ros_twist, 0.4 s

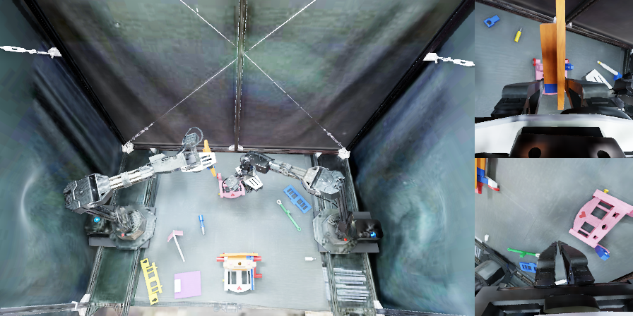R 159 -66 99, -33 -3 -95, 77 57 -28, 0. L 216 115 248, 40 -34 -85, 10 -91 41, 28. Camera -262 9 1215, 47 -1 -88, 2 -100 2

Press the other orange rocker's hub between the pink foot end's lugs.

right_twist: {linear: {x: 0.022, y: -0.013, z: -0.044}, angular: {x: -0.20, y: -0.41, z: 1.59}}
right_gripper: {position: 0.000}
left_twist: {linear: {x: 0.001, y: 0.001, z: -0.002}, angular: {x: 0.00, y: 0.00, z: 0.00}}
left_gripper: {position: 0.000}
